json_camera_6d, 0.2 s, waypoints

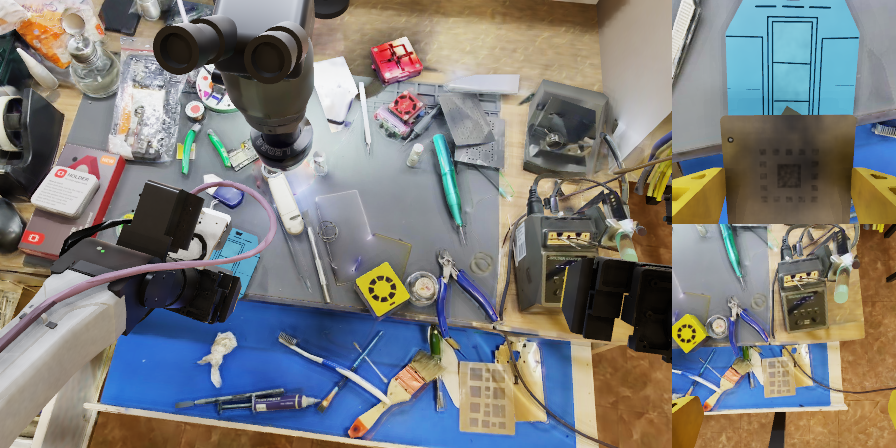R 264 60 459, 6 -9 99, 99 11 -5, 94. L -183 83 723, 7 14 99, 95 30 -11, 64. Camera 761, 0 -38 -93
{"right": {"position": [0.264, 0.060, 0.459], "rotation": [0.109, -0.989, -0.101, 0.992, 0.115, -0.050], "gripper": 0.094}, "left": {"position": [-0.183, 0.083, 0.723], "rotation": [0.310, -0.944, 0.115, 0.948, 0.297, -0.115], "gripper": 0.064}}

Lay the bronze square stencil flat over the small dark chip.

{"right": {"position": [0.264, 0.060, 0.459], "rotation": [0.109, -0.989, -0.101, 0.992, 0.115, -0.050], "gripper": 0.094}, "left": {"position": [-0.177, 0.079, 0.740], "rotation": [0.307, -0.946, 0.101, 0.948, 0.294, -0.121], "gripper": 0.058}}
